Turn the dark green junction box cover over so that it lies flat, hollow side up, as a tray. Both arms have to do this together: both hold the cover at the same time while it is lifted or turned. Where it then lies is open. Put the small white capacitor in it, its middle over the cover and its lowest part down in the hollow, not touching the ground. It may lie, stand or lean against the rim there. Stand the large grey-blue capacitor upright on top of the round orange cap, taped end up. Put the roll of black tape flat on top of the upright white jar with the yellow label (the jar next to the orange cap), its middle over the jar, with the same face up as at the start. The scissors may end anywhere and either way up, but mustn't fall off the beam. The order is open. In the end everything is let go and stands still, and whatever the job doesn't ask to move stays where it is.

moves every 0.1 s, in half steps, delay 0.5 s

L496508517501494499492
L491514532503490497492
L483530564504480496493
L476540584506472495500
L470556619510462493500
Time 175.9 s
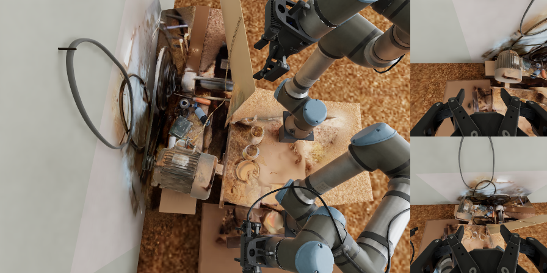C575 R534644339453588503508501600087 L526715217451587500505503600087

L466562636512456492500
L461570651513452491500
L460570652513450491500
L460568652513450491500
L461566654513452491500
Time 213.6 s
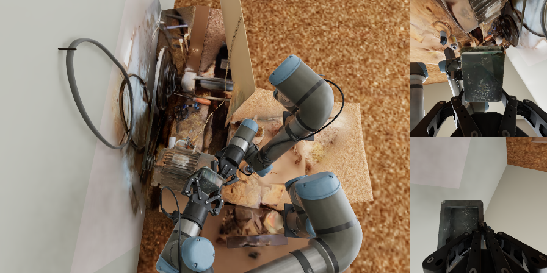C575 R510726260451485414578536449008 L507715271538538585422464551080

R504482513542500481492 L493480490542500481490
R504482513543500482492 L492482488541500482490
R505480512542500484492 L492482488541500482490
R502480511539500484492 L492484488541500482490
R504482510536500483492 L493486490538500482490
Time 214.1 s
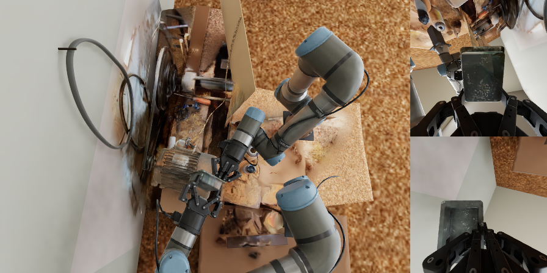C575 R510725262451515414583539460008 L506710269540509591417461540080

R502484509535500485492 L495488491535500485490
R502484509532500487492 L496490493532500485490
R503486506526500490492 L496492493527500489490
R503488506522500491492 L497494494523502490490
R500492503512500495492 L499496499512502495490
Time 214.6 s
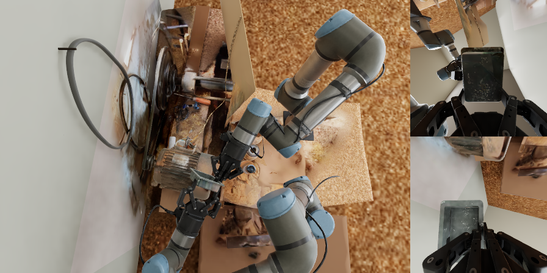C575 R511721265456549425588538473008 L505706267539473588412462528080

R501494501
hold
hold
L500500500500500500514
L500500500500500500507
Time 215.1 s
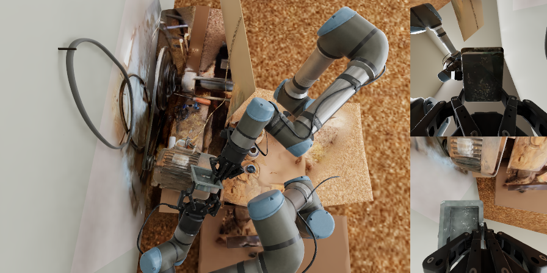C575 R511718266462569438592534481008 L504704265535450579408466520080

L500500500500500500507
L500500500500500500505
hold
hold
hold
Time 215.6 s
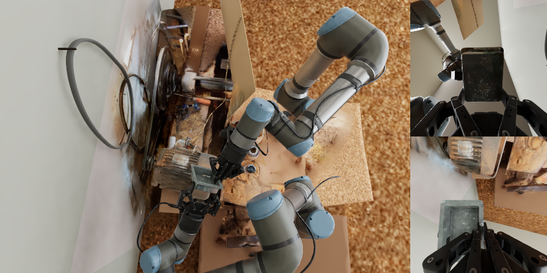C575 R511718266462569438592534481008 L504704265535450579408466520081

L491512478
L482524459
L473540449494500503466
L470544455490500504466
R492512518506506495492 L470546473467502514467
R484524536513510488492 L472544487445504523482
R469548573525518477492 L473546500426506529500
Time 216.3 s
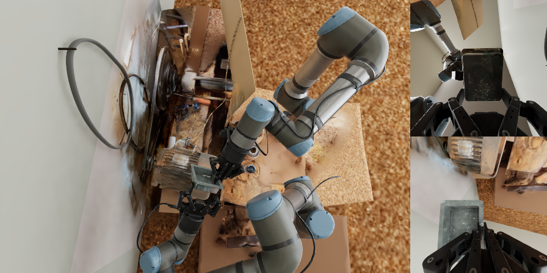C575 R512718266462569438592534481008 L502706262535450579408466520087

R461562594533522471492 L474546504425506530500
R451580625542532462492 L471548507423506531500
R446588637548534457492 L471546510423506531500
R443594649550538454492 L471544507422506530500
R443594649550536454492 L471546507422506530500
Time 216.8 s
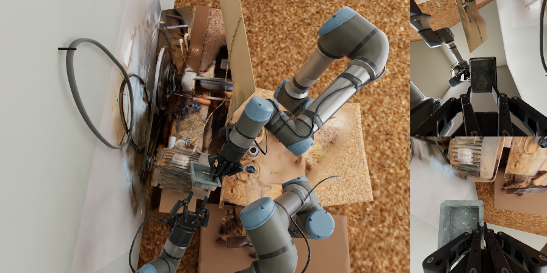C575 R510720270463573443593531479008 L497716256541474588412463530053

R447598647550538454492 L471546504422506530500
R451602646552538453492 L471546504425506530500
R462612637549536456492 L471544504425506530500
R468618631545532460492 L471544504426506529500
R480628618527518476492 L477536504438506524500
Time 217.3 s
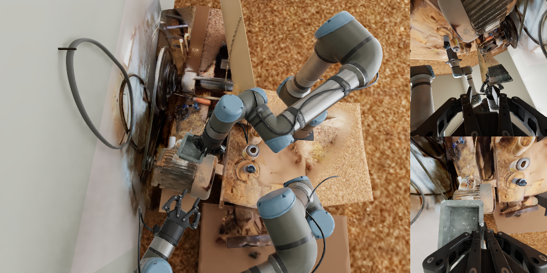C575 R499738299480596480592512463008 L490727257543538582422470555053

R487632608512508489492 L483528502451504520500
R501640596 L490514501471502513500
R505644589 L494508500483502508500
R510648583 L497500500494502503500
R513650580
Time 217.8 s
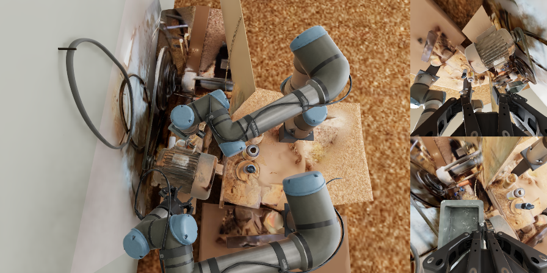C575 R489763330513597518581500441008 L483738258531585541430491571053

R515646565
R516640553
R515632532
R516630523
R517622509
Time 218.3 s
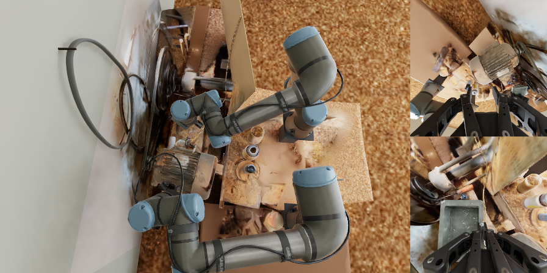C575 R489797352515597521580500440008 L481741258525594524432500574053

R518616505
R515586502
R511562501
R507528502
R506514500
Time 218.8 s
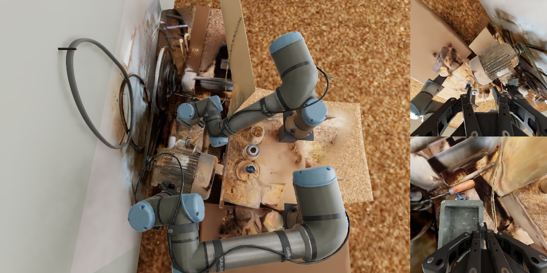C575 R491827360515597521580500440008 L481741258525594523432500574053

R504504502
R504504502
R504504502
R504504502
R504502502
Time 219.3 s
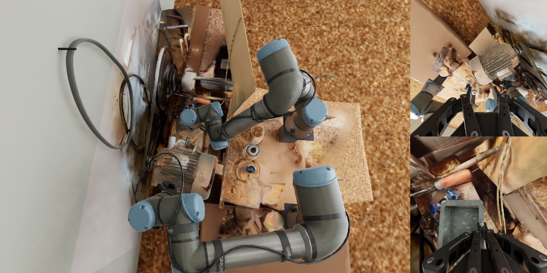C575 R493839360515597521580500440008 L481741258525594523432500574053

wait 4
R500502500
R500504500
R500506500
R500506500
R500506500
R500506500
R500506500
R500504500
R500504500
R497506500
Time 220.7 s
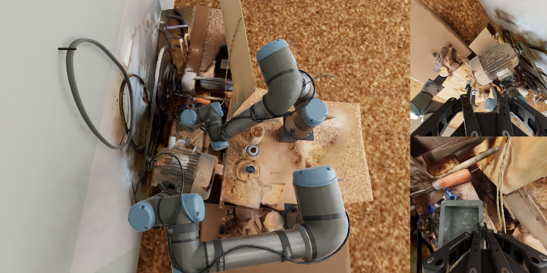C575 R494840360516597521580500440008 L481741258525594523432500574053

R499506499
R497506500
R497504500
R499506501
R497504500
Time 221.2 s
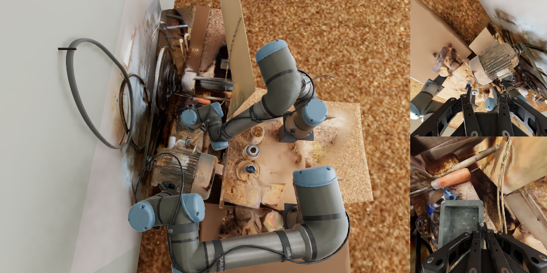C575 R494841360516597521580500440008 L481741258525594523432500574053

R500500500
R500500500
hold
hold
R500498500500500500518
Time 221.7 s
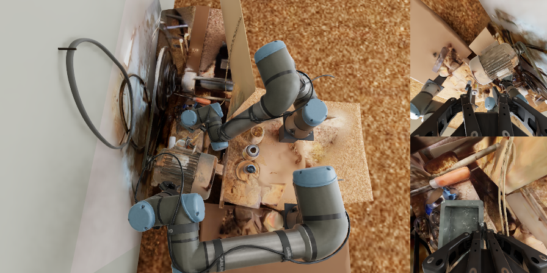C575 R493843360516597521580500440008 L481741258525594523432500574053

R499498499500500500518
R499498499500500500518
R497498500500500500510
hold
hold
hold
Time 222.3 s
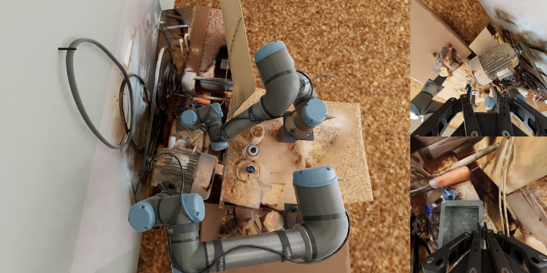C575 R494843360516596521580500440016 L481741258525594523432500574053

hold
R496476496
R493452490
R488416487
R486400488
R486370499
R488352505
R489336512
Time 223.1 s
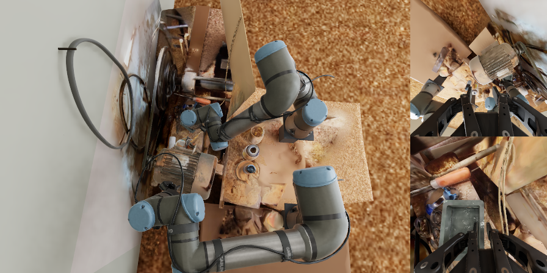C575 R493839359516596521580500440026 L481741258525594523432500574053

R492332512
R499332514499498501500
R506330513
R516332512494488503500 L500510521497496500500
R524332511491482505500 L501518540494492503500
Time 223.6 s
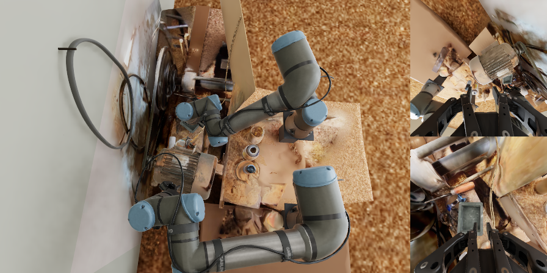C575 R490810359516596521580500440026 L481741258525594523432500574053

R535336512488476505500 L500536578490488507500
R539336513488478505500 L499546600487484509500
R543336512490476504500 L500558632482480510500
R543336512488478505500 L500564643480478510500
R543336509490478504500 L501568650478476512500
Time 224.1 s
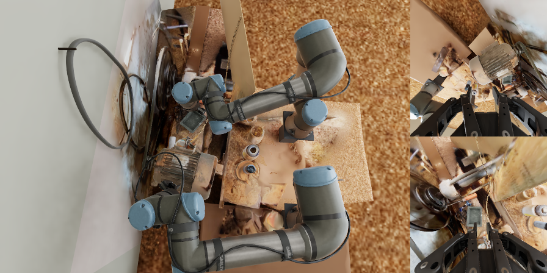C575 R492775362514597520582499443026 L481742260524594523431500573053

R543338512488478505500 L498572650478476512500
R545338511490476504500 L499572649478476512500
R543338512488476505500 L499572651478476512500
R543338509490478504500 L497572649478476512500
R542340511488478505500 L494576648478476514500
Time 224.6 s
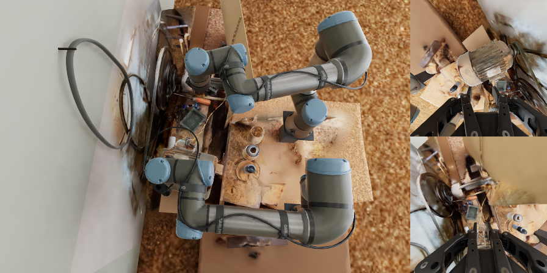C575 R501737364508599513591498459026 L480753286514598513422502562053

R538360509490482504500 L480590636475474514500
R531382510491484502500 L471602629474472516500
R522418507496488501500 L450620599471468515500
R515438505496490501500 L438630580469466520500
R507472502 L423640546468464518500
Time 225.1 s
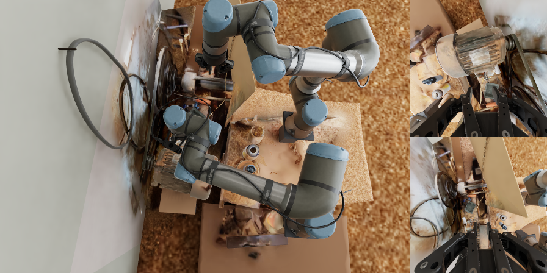C575 R511700367502600505597499477026 L480768321502600498411503545053

R501488501 L418644528468466518500
L425642503472470514500
L435638494475474514500
L462624473487484506500
L481614461494494503500
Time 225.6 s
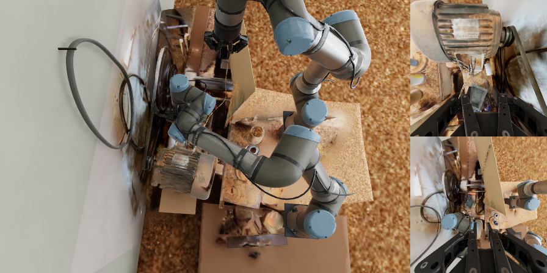C575 R517676368500600500599500488026 L468795347491596472402496520053

L498586459
L499560469
L498528483
L499514490
L499504496
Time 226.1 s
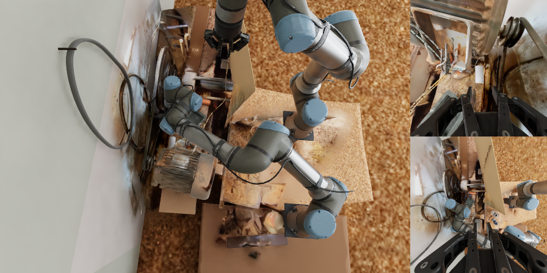C575 R517676368500600500599500488026 L456822345489589457401489504053

L500506497
L500506497
L500506497
L500504497
hold
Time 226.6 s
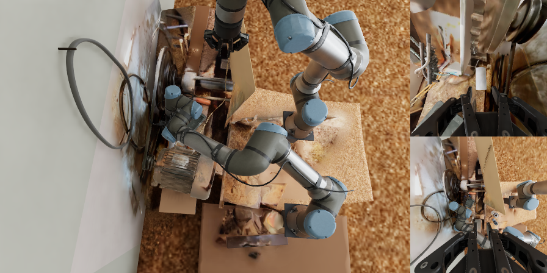C575 R517676368500600500599500488026 L455831340489589457401490504053

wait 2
L499518490
L497534481
L494548473
L493552471
L494546476
L494538481
L498520491
L499510496
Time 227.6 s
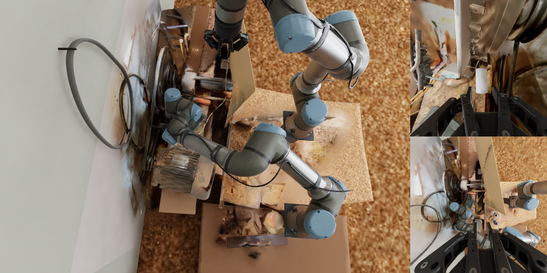C575 R517676368500600500599500488026 L455835338489589457401490504053

L500502500500500500460
L500502500500500500460
L500502500500500500460
L499500501500500500461
L500500500500500500464
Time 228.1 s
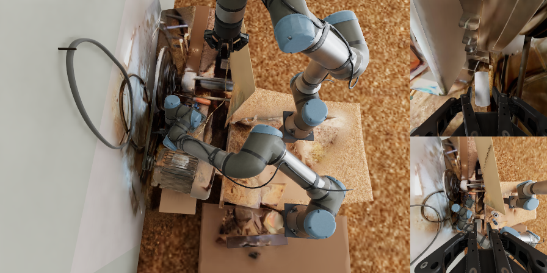C575 R517676368500600500599500488026 L454844333489589457401490504053

L500500500500500500464
L500500500500500500464
hold
L502486520
L505470538
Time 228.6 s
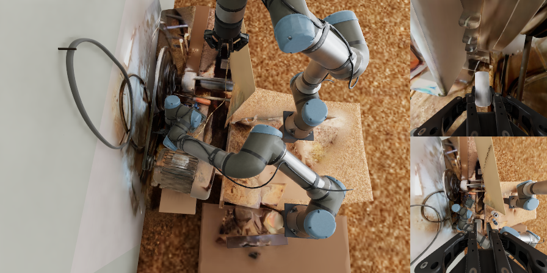C575 R517676368500600500599500488026 L454844333489589456401490504035

L511452569
L517446579
L540450583497522494490
L561456577495544486490
L590468573493564480490
L598468576494568478490
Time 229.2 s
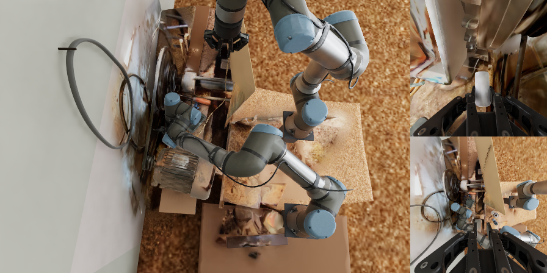C575 R517676368500600500599500488026 L454840339489589456401490504035

L601488570494560481490
L593498567494550484490
L568504549496534490490
L548500535499524493490
L520496517500510497490
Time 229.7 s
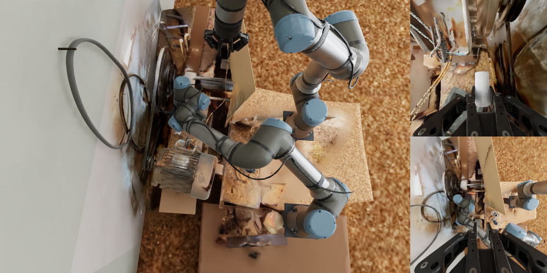C575 R517676368500600500599500488026 L469832356485589457407502537035

L509494510
L500492503
L500494503
L500496503
L500496503
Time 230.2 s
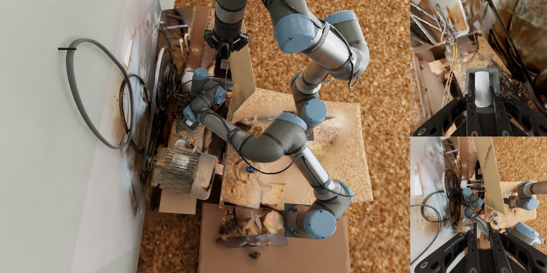C575 R517676368500600500599500488026 L483833366482589459420511559035

L500496503
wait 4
L500516500
L500532500
L500550500
L503560497
L503554497
L503546497
L503528497
L503518497
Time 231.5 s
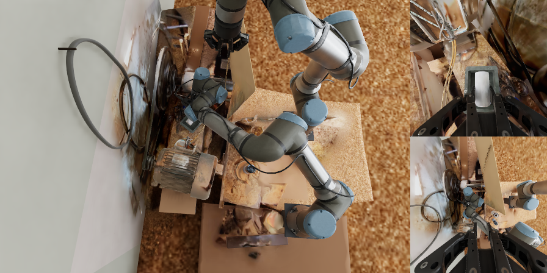C575 R517676368500600500599500488026 L484835367481589460421510560035

L503510497
L503510497
L503506497
L501504499
hold
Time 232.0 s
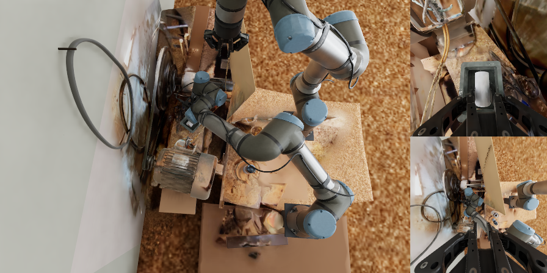C575 R517676368500600500599500488026 L484842367481589460421510560035

L501502499500500500514
L501502499500500500512
L500500500500500500512
L500498500500500500509
L503478506
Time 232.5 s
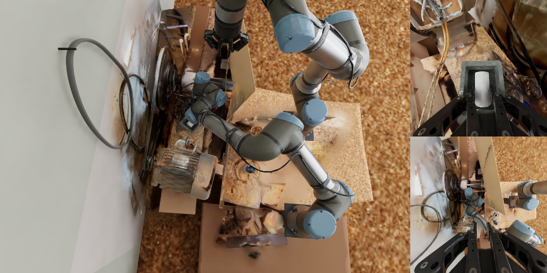C575 R517676368500600500599500488026 L484843367481589459421510560035

L505460512
L505426512503500500500
L501406510
L496388493520494495500
L491384478533488492500
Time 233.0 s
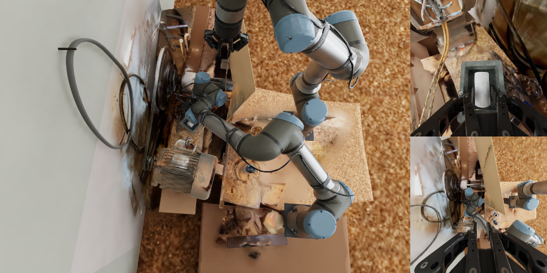C575 R517676368500600500599500488026 L484843367481589459421511560047

L486382467539486492500
L486392470533488492500
L489416475524492494500
L491434481520494495500
L495464488510498499500
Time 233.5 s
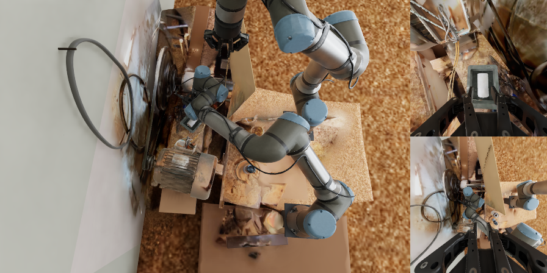C575 R517676368500600500599500488026 L485827367484592465420508559047

L495482494
L497494500
L499494501
L500496500
L499496499
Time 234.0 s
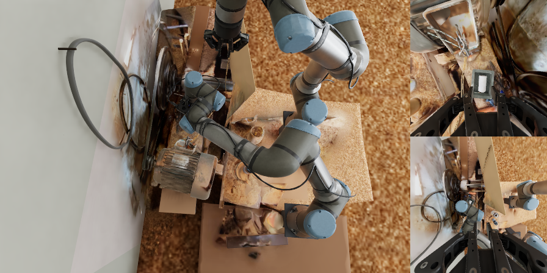C575 R517676368500600500599500488026 L483807361491599485415501553047

L499496499
L499496501
hold
hold
hold
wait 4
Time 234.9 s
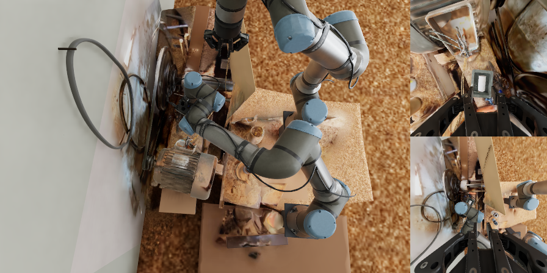C575 R517676368500600500599500488026 L483806361491599486416500554047

hold
hold
hold
hold
hold
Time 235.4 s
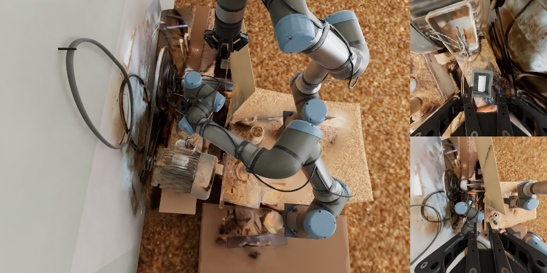C575 R517676368500600500599500488026 L483806361491599486416500554047

hold
hold
hold
hold
hold
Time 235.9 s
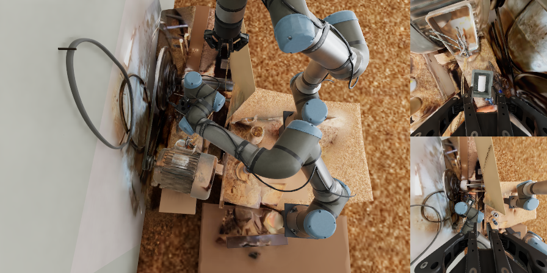C575 R517676368500600500599500488026 L483806361491599486416500554047

done
